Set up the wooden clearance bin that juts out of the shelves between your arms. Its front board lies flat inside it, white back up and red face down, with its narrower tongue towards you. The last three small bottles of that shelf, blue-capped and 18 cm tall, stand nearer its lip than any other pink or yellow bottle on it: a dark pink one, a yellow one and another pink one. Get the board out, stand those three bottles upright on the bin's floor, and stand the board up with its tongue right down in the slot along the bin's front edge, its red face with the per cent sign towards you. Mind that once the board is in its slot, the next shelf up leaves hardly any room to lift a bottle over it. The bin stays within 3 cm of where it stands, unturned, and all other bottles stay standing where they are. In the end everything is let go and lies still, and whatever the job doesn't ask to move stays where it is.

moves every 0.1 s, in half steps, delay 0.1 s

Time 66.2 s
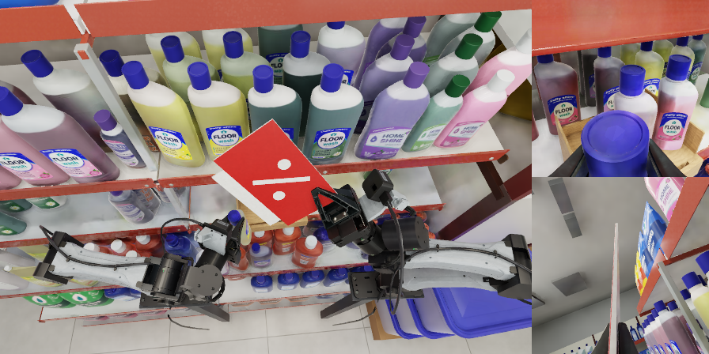C562 R519613301436427523494535594003 L484678315542511590591493458030

L535518534503504517490
L518530550506504523490
L507532556504508523490
L507542556504512525490
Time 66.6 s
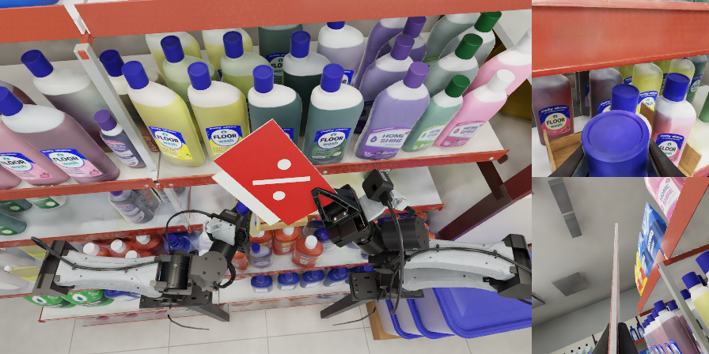C562 R519613301436427523494535594003 L487675323539509592592491462030

L507548552502514525490
L512546547500516522490
L516546527499516520490
L518548523499516520490
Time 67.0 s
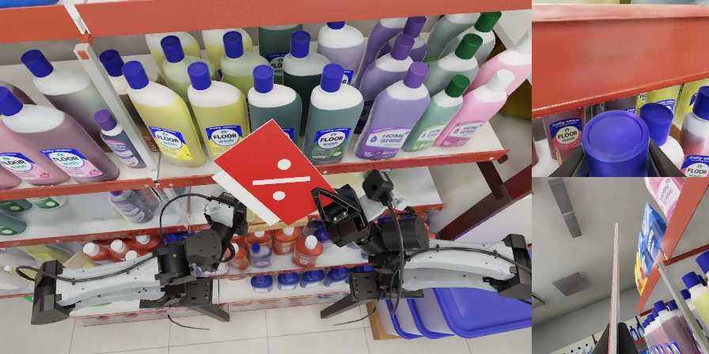C562 R519613301436427523494535594003 L485675332538508592592494462030

L516550525497514518490
L511550528497512518490
L503550529497506518490
L494552534495498515490
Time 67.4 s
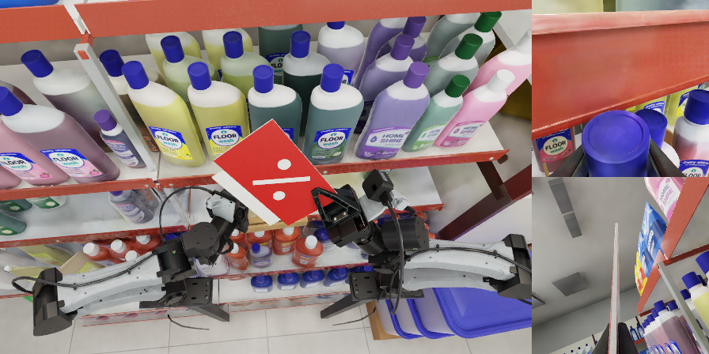C562 R519613301436427523494535594003 L488675333548507587588495452030

L485554538495492515490
L478556543493486515490
L472558544493482515490
L468560545493478515490
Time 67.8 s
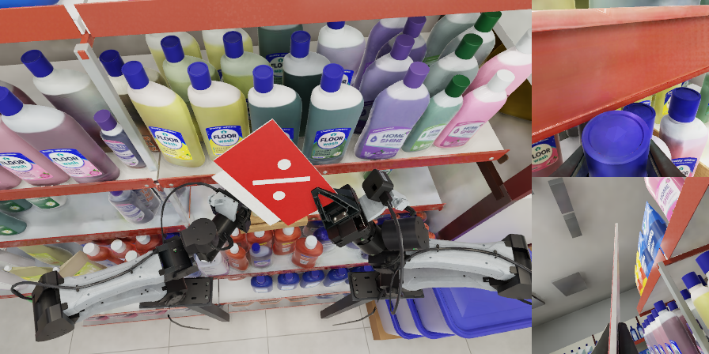C562 R519613301436427523494535594003 L490677336550509586586497450030

L473558530496482511490
L488546510497494508490
L491546507494498511490
L493546505494498511490
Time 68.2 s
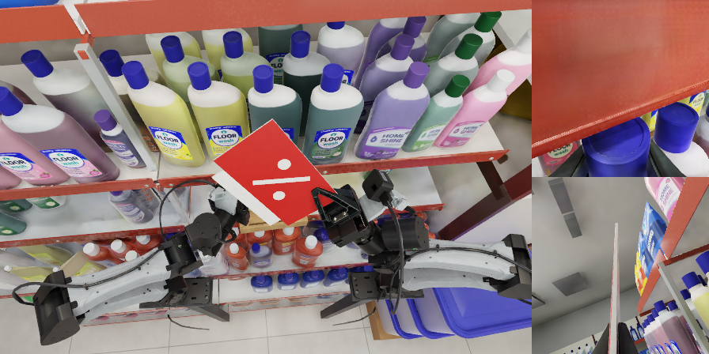C562 R519613301436427523494535594003 L487679339544509589590497456030

L493544503494500511490
L495542503494500511490
L495542503494500511490
L498534502496500510490
